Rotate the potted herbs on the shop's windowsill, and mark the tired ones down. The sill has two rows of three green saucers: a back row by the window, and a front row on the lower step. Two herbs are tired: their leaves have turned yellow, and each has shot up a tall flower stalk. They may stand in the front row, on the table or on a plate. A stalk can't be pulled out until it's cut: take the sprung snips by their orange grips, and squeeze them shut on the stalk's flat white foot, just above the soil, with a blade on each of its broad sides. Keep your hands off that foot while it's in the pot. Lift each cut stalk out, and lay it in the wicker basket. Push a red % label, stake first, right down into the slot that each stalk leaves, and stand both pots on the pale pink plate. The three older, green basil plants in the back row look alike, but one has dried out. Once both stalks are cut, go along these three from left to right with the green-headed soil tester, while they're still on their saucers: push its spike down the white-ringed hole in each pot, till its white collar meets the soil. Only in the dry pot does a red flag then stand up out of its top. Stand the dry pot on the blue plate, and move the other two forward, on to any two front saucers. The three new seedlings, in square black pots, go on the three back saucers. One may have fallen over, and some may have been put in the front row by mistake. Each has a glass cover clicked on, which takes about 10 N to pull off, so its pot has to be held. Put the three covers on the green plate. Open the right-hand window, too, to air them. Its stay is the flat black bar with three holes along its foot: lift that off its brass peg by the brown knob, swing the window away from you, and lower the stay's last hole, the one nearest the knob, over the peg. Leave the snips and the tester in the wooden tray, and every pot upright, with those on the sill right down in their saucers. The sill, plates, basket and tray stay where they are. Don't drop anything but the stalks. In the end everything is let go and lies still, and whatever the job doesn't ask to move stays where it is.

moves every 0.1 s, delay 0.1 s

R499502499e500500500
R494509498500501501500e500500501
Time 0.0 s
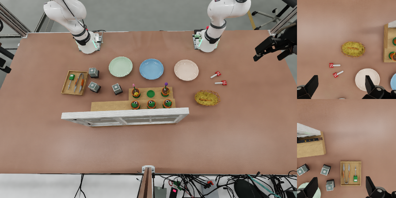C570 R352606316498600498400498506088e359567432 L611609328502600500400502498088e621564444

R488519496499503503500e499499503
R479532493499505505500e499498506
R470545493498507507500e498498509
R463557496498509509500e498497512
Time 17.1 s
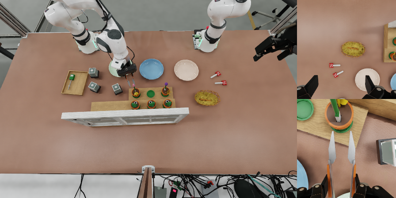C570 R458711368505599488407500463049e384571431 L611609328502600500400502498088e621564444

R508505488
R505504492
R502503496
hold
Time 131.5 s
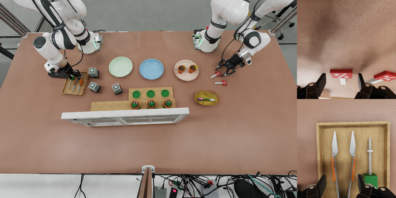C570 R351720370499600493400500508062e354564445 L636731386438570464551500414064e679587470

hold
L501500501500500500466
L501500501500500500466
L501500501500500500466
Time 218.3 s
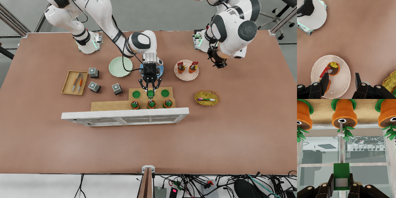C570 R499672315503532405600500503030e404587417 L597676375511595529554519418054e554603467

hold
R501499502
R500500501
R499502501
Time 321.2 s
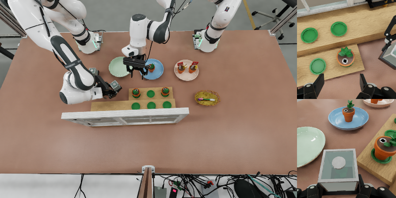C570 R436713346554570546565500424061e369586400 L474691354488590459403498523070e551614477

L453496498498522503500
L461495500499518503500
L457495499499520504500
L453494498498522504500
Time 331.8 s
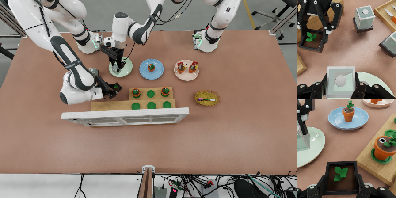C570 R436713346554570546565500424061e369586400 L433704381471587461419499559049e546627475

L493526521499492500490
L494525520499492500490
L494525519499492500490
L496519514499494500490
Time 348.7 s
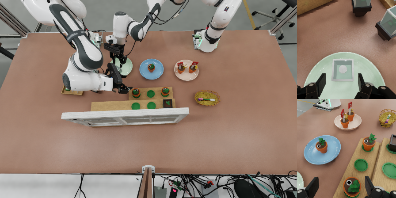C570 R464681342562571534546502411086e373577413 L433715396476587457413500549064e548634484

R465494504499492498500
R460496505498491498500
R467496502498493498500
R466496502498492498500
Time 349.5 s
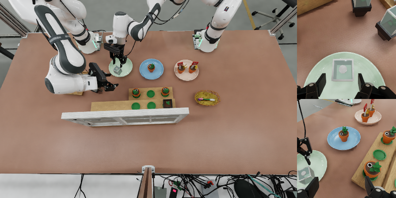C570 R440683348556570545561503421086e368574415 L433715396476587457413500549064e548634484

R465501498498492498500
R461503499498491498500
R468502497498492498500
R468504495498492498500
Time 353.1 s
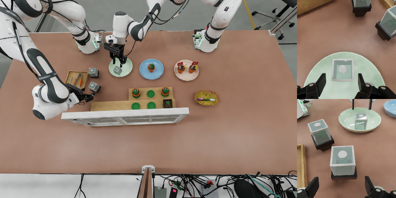C570 R388714341530570565590500457086e350595391 L433715396476587457413499549064e548634484

R500497500
R499497502
R499498502
R499498503
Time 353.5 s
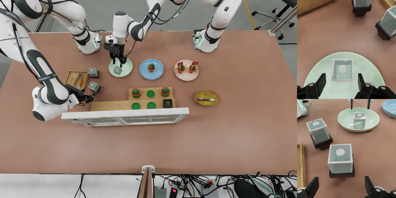C570 R388714340531570565590500457086e350596391 L433715396476587457413499549064e548634484

R499498502
R499498502
R499498502
R499498502
R499498502
R499498502
R500499502
R500500503
R500501503
R500501503
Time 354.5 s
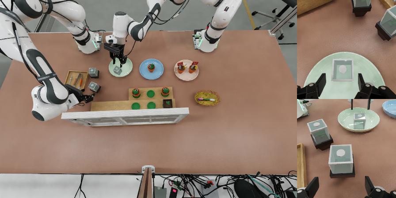C570 R388713340531570565590500457086e350595391 L433715396476587457413499549064e548634484

hold
hold
hold
hold
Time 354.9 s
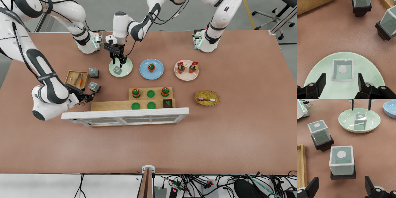C570 R388713341530570565591500458086e350595391 L433715396476587457413499549064e548634484

hold
R502505502499499500500
R503509506
R505512510500498500500
R506513512500497500500
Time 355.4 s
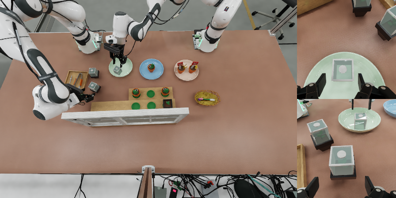C570 R388714342530570565590501457086e350595391 L433715396476587457413499549064e548634484

R507513512499497500500e493502499
R507513511499497500500e491503499
R507512510
R506512509
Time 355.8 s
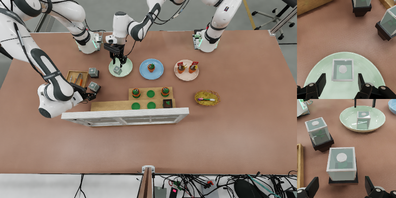C570 R390718346528570565592501460086e350595392 L433715396476587457413500549064e548634484

R505512507
R505512506
R505511505e487507497
R505510505e485508497
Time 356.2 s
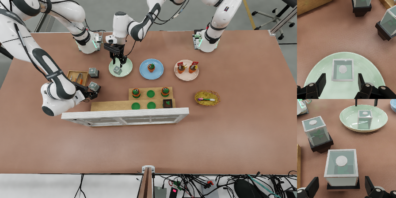C570 R391721349527570566592501460086e349594392 L433715396476587457413500549064e548634484

R506510504
R506511504
R505511501
R505509500
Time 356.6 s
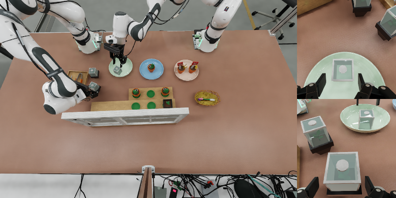C570 R391722351527571565592501460086e346594393 L433715396476587457413500549064e548634484

R505508498
R504507497
R504506496
R504506496
R504506496
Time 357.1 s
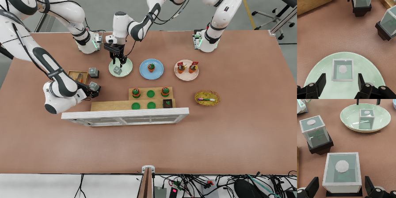C570 R391722351527571565592501461086e346595392 L433715396476587457413500549064e548634484

R503505496
R502502496
R501500495
R500499496
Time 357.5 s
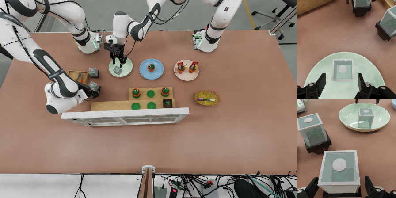C570 R392724351528570565592500460086e345596391 L433715396476587457413500549064e548634484

R500498498
R499498501
R499498502
R499498503
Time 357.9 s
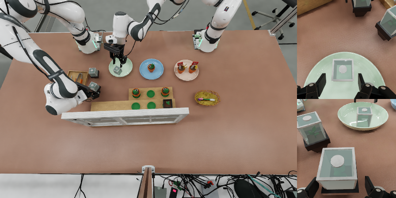C570 R392724350529570565591500460086e345597391 L433715396476587457413500549064e548634484

R499498502
R500499501
R500499501
hold
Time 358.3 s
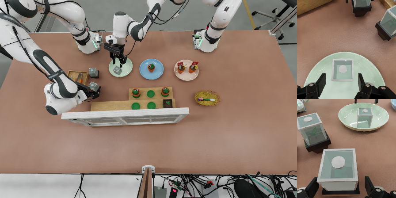C570 R392724350528570565592500460086e345597391 L433715396476587457413500549064e548634484

R500499500500499500460
R500499500500499500460
R500500500500500500462
R500500500500500500479
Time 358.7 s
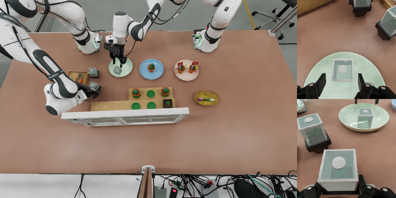C570 R392724350528570566592500460064e345597391 L433715396476587457413500549064e548634484

R500500500500500500485
R500500500500500500485
R500500500500500500485
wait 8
R500491500
R500482500
R506475499500503500490
R513468498499506500490
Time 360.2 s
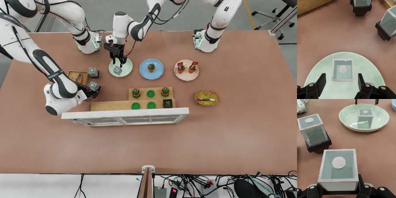C570 R392723350528570566592501460061e345596391 L433715396476587457413500549064e548634484

R527465497499514499490e498478519
R539464498500520499490e499476521
R535471501500519498490
R535476502500521498490
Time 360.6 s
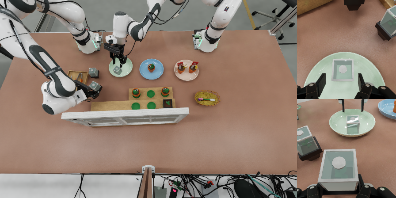C570 R399715347534570563587501451061e346593394 L433715396476587457413500549064e548634484

R537478502499523499490
R532481503499521499490
R534478503499522500490
R536476502499523500490
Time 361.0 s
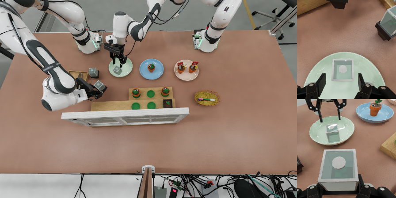C570 R410711346545570555577501436061e346589397 L433715396476587457413500549064e548634484

R530478502499520500490
R530478502499522500490
R533477501499524500490
R526480501499521501490
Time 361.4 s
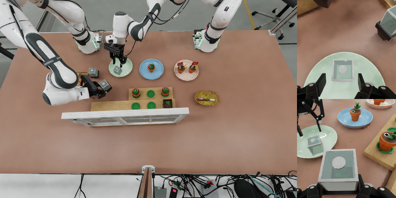C570 R421705344556569546564500423061e349585401 L433715396476587457413500549064e548634484

R527480502499522501490
R529479500499523501490
R525482500499521501490
R521483501499519502490
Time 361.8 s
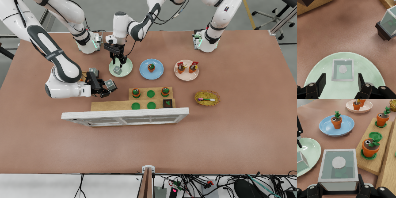C570 R432700343564569535548500412061e352580406 L433715396476587457413500549064e548634484

R517485500499518502490
R514486499499517502490
R511488500499515502490
R508490500499513502490
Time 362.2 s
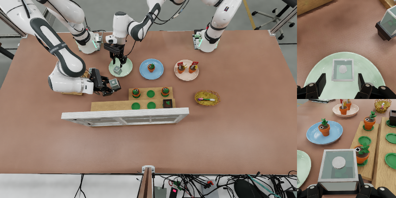C570 R440696342568569526535500406061e355577410 L433715396476587457413500549064e548634484

R504492500499511502490
R503493500499510502490
R503494499499510502490
R504494499499510502490
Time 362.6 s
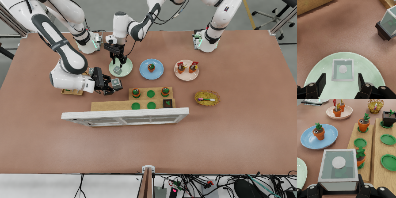C570 R443694342569569521528501404061e357575413 L433715396476587457413500549064e548634484

R504493500499510502490
R503494500499509502490
R500495501499507502490
R497496501498506502490
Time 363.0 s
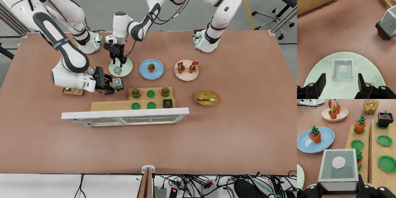C570 R446693341570569518524501403061e358575414 L433715396476587457413500549064e548634484

R496496500498505502490
R495497500498505502490
R496497500498505502490
R496497501499504502490
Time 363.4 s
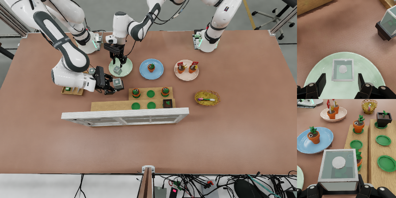C570 R446693341571569516522501402061e358574415 L433715396476587457413500549064e548634484

R497497502499502502490
R498498501
hold
hold
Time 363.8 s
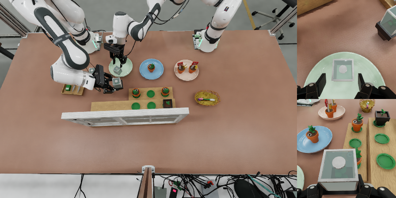C570 R445692342569571514519500402061e360572418 L433715396476587457413500549064e548634484

R501501499
R501501499
R501501499
R501501499
R501501499
R501501498
R501501499
R501501498
R501501498
R501501498
R501500498
R501500498
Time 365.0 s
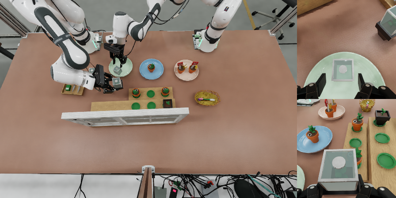C570 R444693342569571514519501402061e360572418 L433715396476587457413500549064e548634484

R501499497
R501498497
R500498497
hold
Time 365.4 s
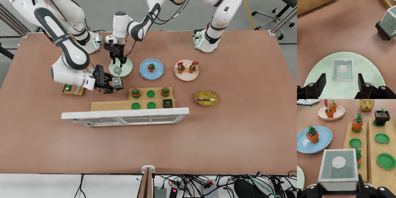C570 R445692342570570514519501402061e360573417 L433715396476587457413500549064e548634484

hold
hold
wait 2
L506492499504493503500
L511483497508487506500
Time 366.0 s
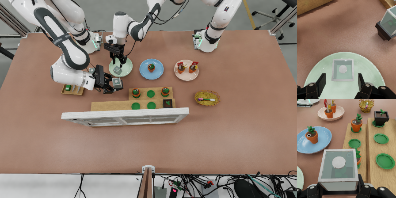C570 R445692341570570514519500402061e360573417 L433715396476587457412499548064e548633484

L516476496512481509500
L519470496514479510500
L520468496515477511500
L520469497515477511500
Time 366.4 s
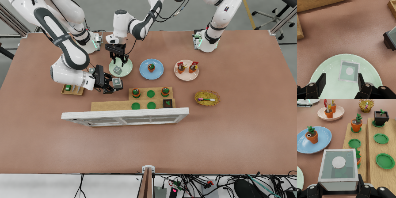C570 R445692341570570514519500402061e359573417 L437709394476589462406489532064e549627484

L520471498515477511500
L519472498515477512500
L519472496515476512500
L519472495515476512500
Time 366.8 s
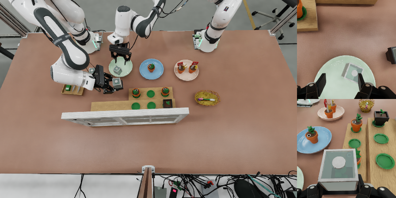C570 R445692341570570514519500402061e359573417 L443701391475592469403476507064e551619483

L518471493515477512500
L517471493515477512500
L516471491515477512500
L515471490514477512500
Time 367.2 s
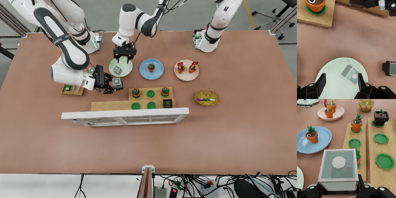C570 R445692341570570514519500402061e359573417 L449694388472593477407467481064e554611482

L514471489514477512505
L513472487514477512505
L512473485515477512505
L510473483515477512500
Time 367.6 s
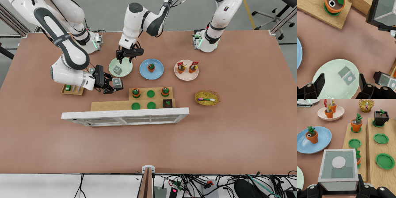C570 R445692341570570514519500402061e359573417 L454687383467593482418463456069e556605479

L508474479515476513500
L506475476515476513500
L504477473514477513500
L502478471514477513500
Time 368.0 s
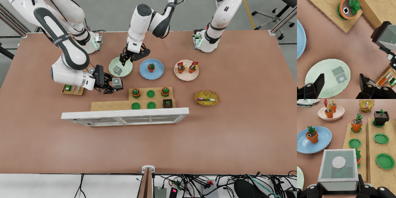C570 R445692341570570514519500402061e359573417 L459681377462591487436464433069e558600476

L498480470514477513500
L496481468514477513500
L492483467514477513500
L489484467514477513500
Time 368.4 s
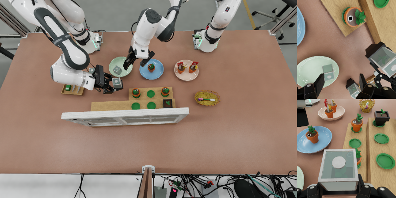C570 R445692341570570514519501402061e359573417 L461677368455589490458468415069e558598470

L484486467514478513500
L480487466514478513500
L476488466514478513500
L474489465514478513500
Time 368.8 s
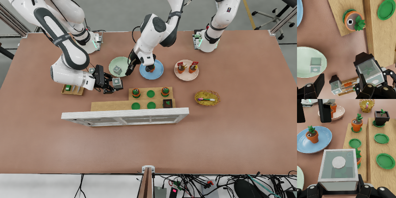C570 R445692341570570514519500402061e359573417 L461676358448585490482478404069e557598464

L472490465514478513500
L471492464514478512500
L469497466511480511500
L467503468509482509500
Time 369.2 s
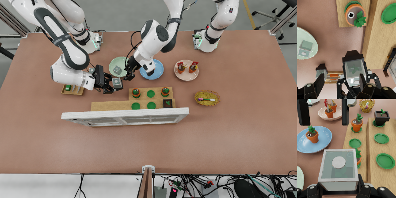C570 R445692341570570514519500402061e359573417 L457674350440580491505493400069e556599457

L467512473504487506500
L468518478501492503500
L471520481498495501500
L473519483497496501500
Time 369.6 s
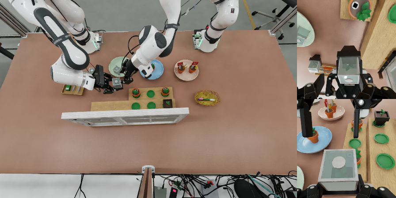C570 R445692341570570514519500402061e359573417 L451676346437577492516503401069e554602452

L477514483497496501500
L480511484497497501500
R503499501 L481511486497497501500
R504499502 L481513487498497501500
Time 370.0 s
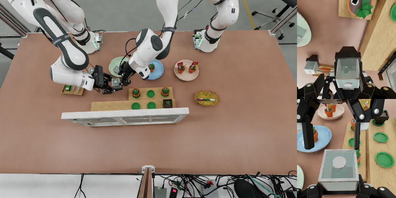C570 R443693341569571514519500402061e359573417 L448678345437578491517502401069e552606450

R505499503 L480515487498497501500
R505499501 L480516486497497501500
R502500499 L482512485497497502500
L485508486497497502500
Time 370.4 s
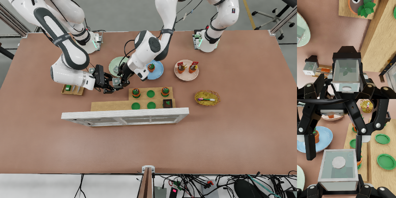C570 R445692342570570515520501402061e359573417 L446681345438578491517502401069e551608449

R499501498 L487505487497498502500
R499501498 L488503487497498502500
R499501498 L488502488497498502500
R499501498 L489502488498498502500
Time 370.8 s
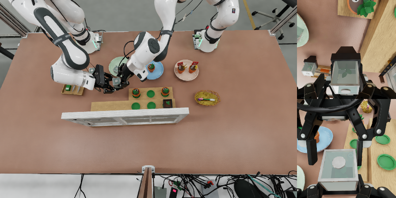C570 R445692342570570515520501402061e359573417 L445682345437577491517502402069e550610449

R499501498 L491504490498498501500
R500501498 L494505492
L496503495
L498500498
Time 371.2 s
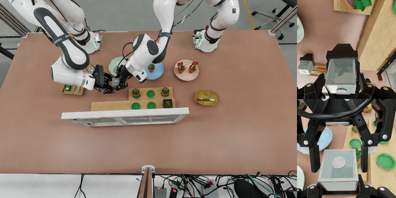C570 R445692341570570514520500402061e359573417 L443683342436576489519501402069e549612447

L500497499
L502495500
L503496500
L503498502
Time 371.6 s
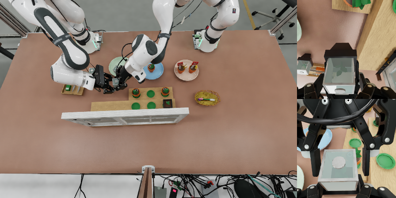C570 R445692341569571514520500402061e359573417 L442683341437576487519500402069e549614447

L502499503
L502500504
L502500504
L502500504
L502500504
L502500504
L502500503
L502500502
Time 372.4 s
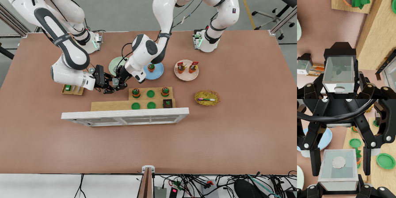C570 R445693341569571514520500402061e359573417 L442683341437576487520500402069e549614447

L502499502
L502498501
L501498501
L500498501
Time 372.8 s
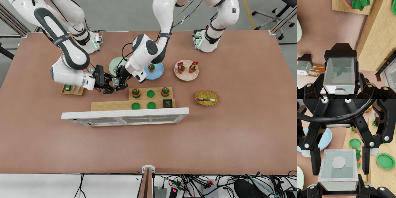C570 R445693341570570514519500402061e359573417 L443683341437577487520500402069e549613447

L500498501
hold
L500500501500501500465
L500501501500501500465
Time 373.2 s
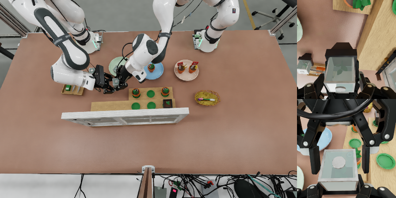C570 R445693341570570514519500402061e359573417 L443683342437576488520501402069e549613447

L500501500499500500465
L500501500499500500480
L500501500499500500485
L500501500499500500485
